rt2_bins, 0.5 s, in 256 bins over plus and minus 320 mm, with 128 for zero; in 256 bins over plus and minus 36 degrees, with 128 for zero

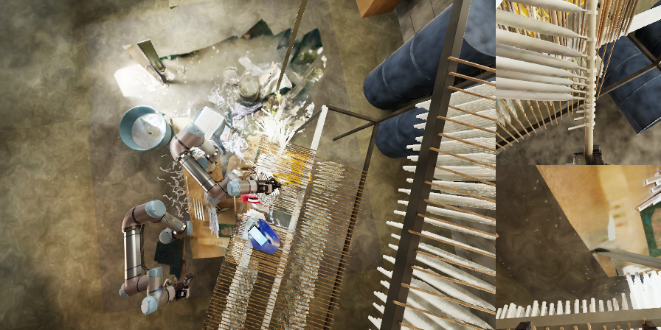R 375 -411 425, 50 -2 -87, 1 100 -2, 88. L 609 445 589, 81 40 -43, -15 85 51, 8. Camera 410 420 1510, -3 6 -100, 91 42 0

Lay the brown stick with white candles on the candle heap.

0 128 128 128 128 128 128 0 143 160 98 88 176 153 255
